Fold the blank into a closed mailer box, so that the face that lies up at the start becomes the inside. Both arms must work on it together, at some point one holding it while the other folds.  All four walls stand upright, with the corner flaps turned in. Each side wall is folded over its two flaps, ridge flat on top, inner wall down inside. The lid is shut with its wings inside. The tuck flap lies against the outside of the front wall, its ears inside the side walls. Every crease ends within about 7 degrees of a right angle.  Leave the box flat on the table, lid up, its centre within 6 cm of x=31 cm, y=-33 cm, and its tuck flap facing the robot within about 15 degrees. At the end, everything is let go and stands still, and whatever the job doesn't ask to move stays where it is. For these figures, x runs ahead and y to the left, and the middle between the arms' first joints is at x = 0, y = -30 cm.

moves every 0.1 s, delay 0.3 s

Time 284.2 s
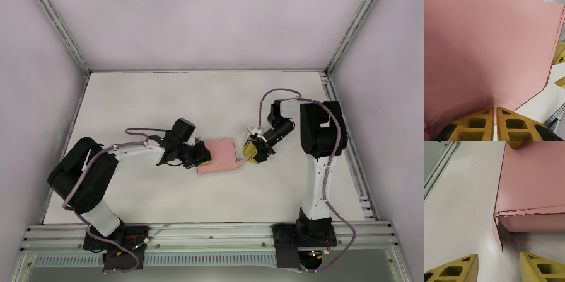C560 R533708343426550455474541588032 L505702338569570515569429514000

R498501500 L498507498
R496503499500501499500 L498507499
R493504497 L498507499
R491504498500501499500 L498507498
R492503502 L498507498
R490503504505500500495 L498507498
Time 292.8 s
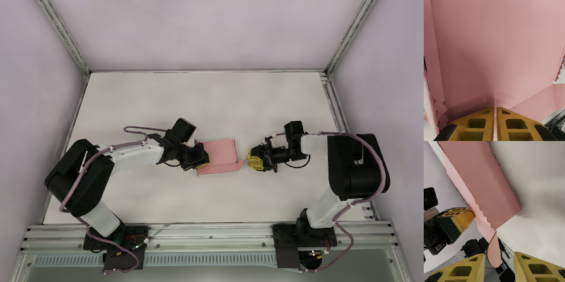C560 R533701334410544501539580454022 L503702334564576511575435513000

R500499512510492495500 L504466512530515510521
R498500513511492494500 L502469512529515510500
R496501513511492494500 L504466512530515509500
R492503513511492494500 L507463513530515507500
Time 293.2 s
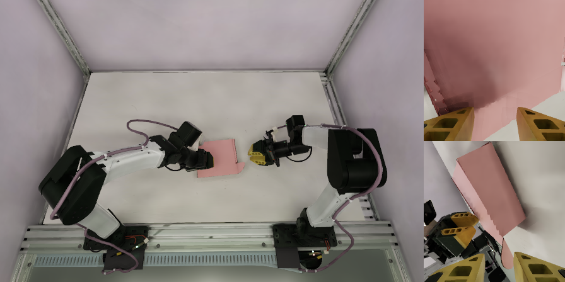C560 R534700339411546499544583465022 L501702329553583515585448488033

R489504511511491494500 L511459513531516505500
R488504512512492494500 L513457513531516504500
R487504514515492494500 L513459511531517504500
R486503515516492494500 L513460510531516503500
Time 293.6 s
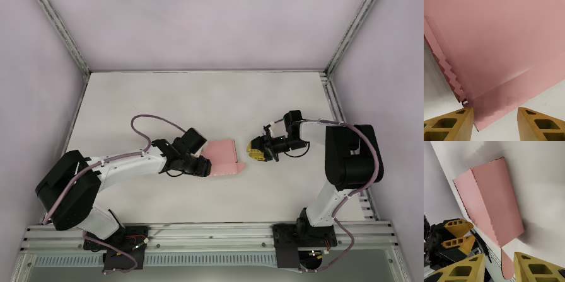C560 R533702342414551497549583474022 L497703326541589521588467467034

R485503514517492494500 L512462508531516503500
R484503514517492494500 L513463508530516503500
R488501513514494496500 L514462509530516503500
R493499512511497497500 L516462509530515502500
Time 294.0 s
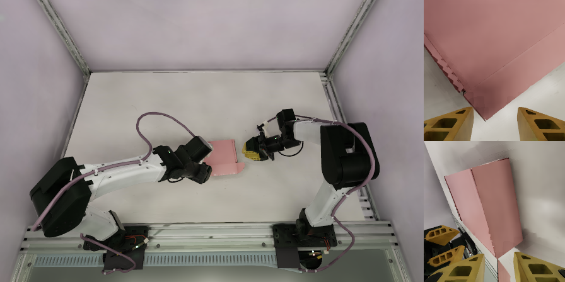C560 R530704343416555496555582483022 L495702323534589529584484449034

R497498511508498498500 L516462509530515501500
R498497510507498499500 L517462509530515500500
R498497508506498499500 L520461510530515499500
R498497508505498499500 L523460510530515498500
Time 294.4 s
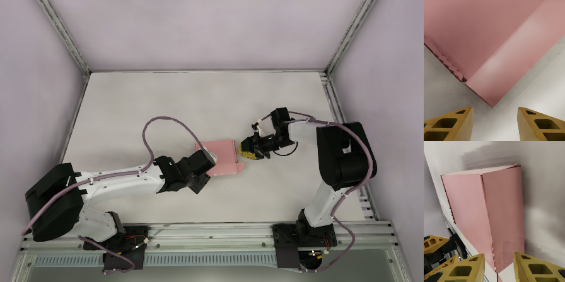C560 R527705344418558496558581492022 L492703320527588539574507433034

R497496508505499499500 L524461511530515497500
R497497506504499500500 L524461511530515496500
R499499502 L524462512530515496500
L526462512529515496500
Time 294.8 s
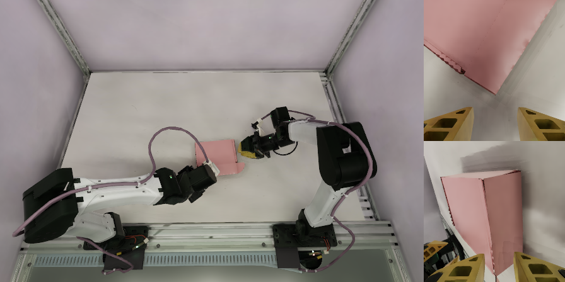C560 R527705345419558497559581495022 L489705317522584549557530424034

L527463512529515495500
L528464512528515495500
L528465513528515495500
L529465513528515494500
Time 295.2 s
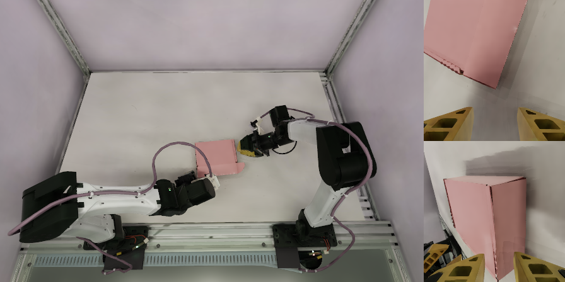C560 R527705346419559498559581498022 L486707317521576561534553422034

L529467514527514493500
L529468513525513493500
L530467512521511491500
L531467511521510491500
